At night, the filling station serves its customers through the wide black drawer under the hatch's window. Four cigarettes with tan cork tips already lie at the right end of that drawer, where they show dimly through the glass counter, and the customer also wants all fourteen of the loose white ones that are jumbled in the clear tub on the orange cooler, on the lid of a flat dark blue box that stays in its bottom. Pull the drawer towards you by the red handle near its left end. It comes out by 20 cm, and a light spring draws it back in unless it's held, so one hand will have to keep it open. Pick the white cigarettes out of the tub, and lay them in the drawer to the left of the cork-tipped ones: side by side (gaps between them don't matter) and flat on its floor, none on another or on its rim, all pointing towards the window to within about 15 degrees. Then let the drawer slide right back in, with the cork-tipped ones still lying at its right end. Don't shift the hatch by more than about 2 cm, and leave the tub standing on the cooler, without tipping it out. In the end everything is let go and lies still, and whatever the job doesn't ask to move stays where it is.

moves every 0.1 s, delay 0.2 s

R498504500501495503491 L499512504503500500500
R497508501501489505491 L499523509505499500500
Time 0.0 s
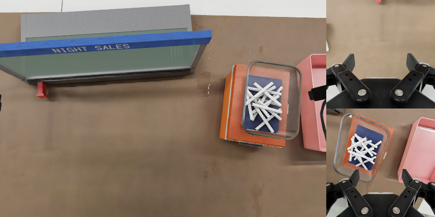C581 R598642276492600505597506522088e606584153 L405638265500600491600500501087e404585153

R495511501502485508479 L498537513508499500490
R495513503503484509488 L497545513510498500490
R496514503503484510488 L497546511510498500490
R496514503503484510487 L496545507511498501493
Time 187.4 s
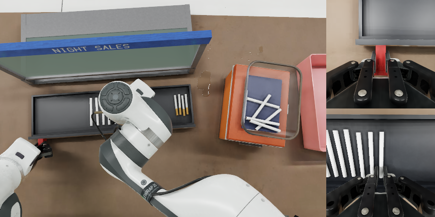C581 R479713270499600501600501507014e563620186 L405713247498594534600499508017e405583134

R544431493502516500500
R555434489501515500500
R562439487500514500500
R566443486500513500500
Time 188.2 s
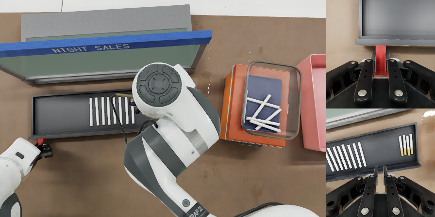C581 R503678274496600507599505485014e578600174 L405713247498594534600499508017e405583134

R568457484501515501500
R564466484501515501505
R559473483501514501505
R555479483500513500505
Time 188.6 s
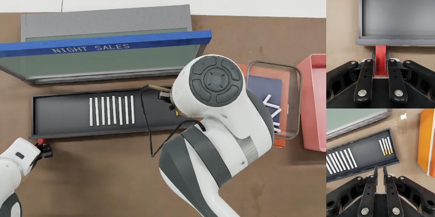C581 R521664274496599510596506474014e587592166 L405713247498594534600499508017e405583134

R537487484500509500500
R537490485500509500500
R539491486500510501500
R546490488501511501500
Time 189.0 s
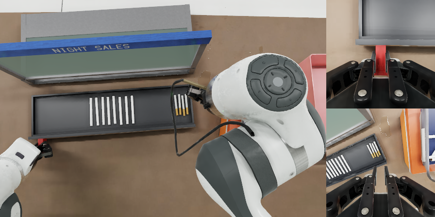C581 R534659273497599512594507466019e593588159 L405713247498594534600499508017e405583134

R537491488501509501500
R538493488502509501500
R540496488502510501500
R546498488502511501500
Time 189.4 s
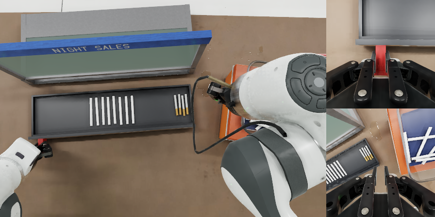C581 R545657273497599512591508459019e597586155 L405713247498594534600499508017e405583134

R536498489502509501500
R537499489502509501500
R534501488502508501500
R534502489502508501500
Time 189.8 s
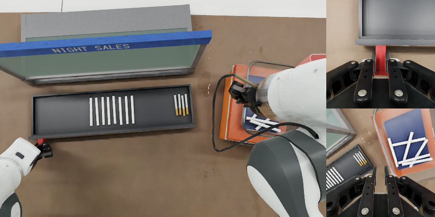C581 R558657273497599514587509451019e601584151 L405713247498594534600499508017e405583134

R532502489502508501500
R524501489502506501500
R520500489502505501500
R516500489502505500500
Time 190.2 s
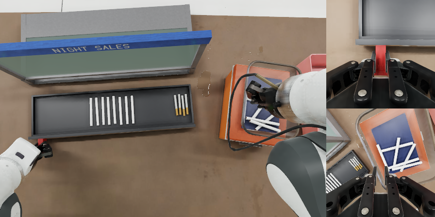C581 R566658272497599515584511447019e603583148 L405713247498594534600499508017e405583134

R515500489502504500500
R514500490501504500500
R513500490501504500500
R513499491501504500500
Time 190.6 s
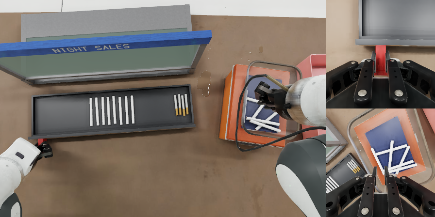C581 R570659272497599516583511445019e604583147 L405713247498594534600499508017e405583134

R512499491502504500500
R511498491502503500500
R508498491501503500500
R506497490
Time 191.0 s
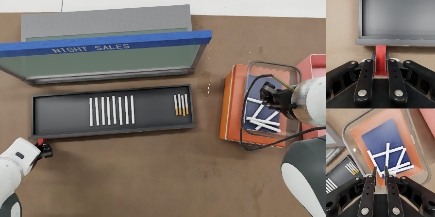C581 R573660272497599516582512443019e605583146 L405713247498594534600499508017e405583134

R504497491
R503496491
R503496491
R503496491
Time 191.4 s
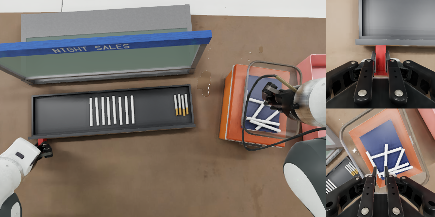C581 R573660272497599516581512443019e605583145 L405713247498594534600499508017e405583134

R503497491
R502497493
R500499495
hold
hold
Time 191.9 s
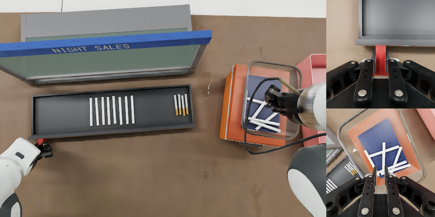C581 R574659270496599517580513442019e606583143 L405713247498594534600499508017e405583134

R501501503
R502501504
R502500504
R501500504
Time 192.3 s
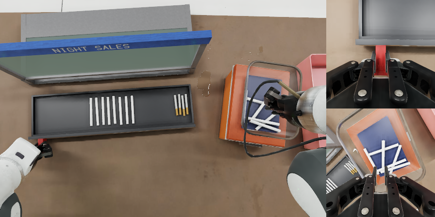C581 R574659269497599517580513441019e606582142 L405713247498594534600499508017e405583134

R501501503
R501501503
R501501503
R501501503
R500501503
R500501503
R499501502
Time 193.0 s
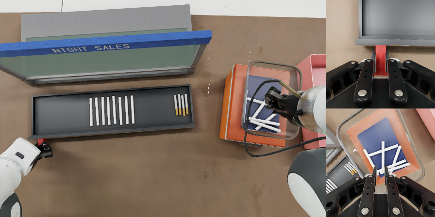C581 R574659269497599517580512442019e606582142 L405713247498594534600499508017e405583134

R499501502
R499500502
R499500502
R499499502
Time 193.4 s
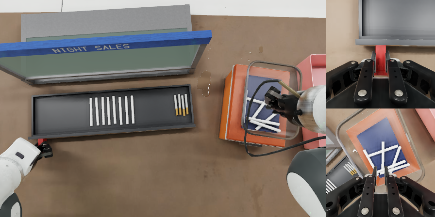C581 R574660269497599517580512442019e606582143 L405713247498594534600499508017e405583134

R499498501
hold
hold
hold
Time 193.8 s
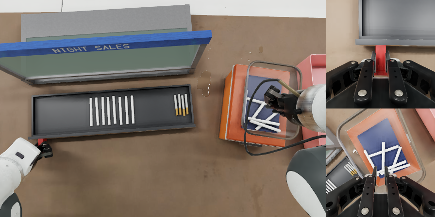C581 R574659270497599517580512442019e606583143 L405713247498594534600499508017e405583134

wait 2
R500515499
R500529499
R500540499
R500543499
R501539498
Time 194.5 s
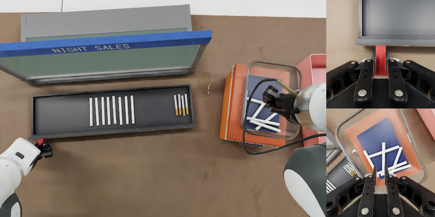C581 R574664270498599516580512442019e605583144 L405713247498594534600499508017e405583134

R501531497
R502519497
R502514497
R502512497
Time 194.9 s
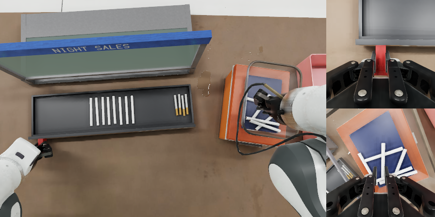C581 R574674271498599516581511442019e604583147 L405713247498594534600499508017e405583134

R502513498
R502512498
R502512498
R502512499
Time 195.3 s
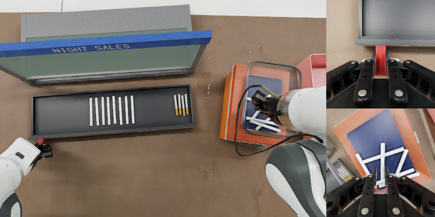C581 R574677271498599516581511442019e604583148 L405713247498594534600499508017e405583134

R502512499
R502511499
R502508498
R502506498
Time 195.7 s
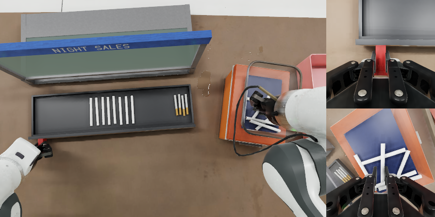C581 R573680271498599516581511442019e604583149 L405713247498594534600499508017e405583134

R502504498
R502503498
R503503497
R503503497
R503503497
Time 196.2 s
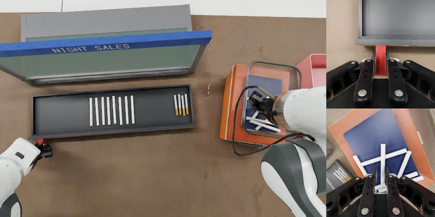C581 R573681271498599516581511442019e604584149 L405713247498594534600499508017e405583134

R502501497
R502500497501500501481
R501500496500500501481
R501500496500500501481
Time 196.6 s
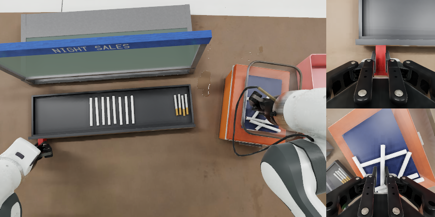C581 R574681272498599517580512442019e604584149 L405713247498594534600499508017e405583134

R500500496500500501493
R499500496500500500493
R499500496500500500493
R499500496
